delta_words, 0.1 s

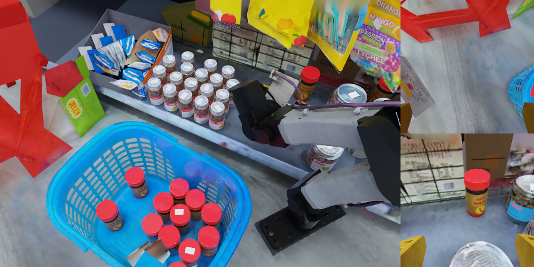R 217 599 533, 54 31 78, 82 0 -57, 73. L -472 412 209, -21 87 45, 91 1 42, 93. Camera 735, 0 82 57, 100 0 0

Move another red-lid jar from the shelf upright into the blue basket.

R right 11 up 6 away 30 tipaway 3 ccw 2 tipleft 1 open 1
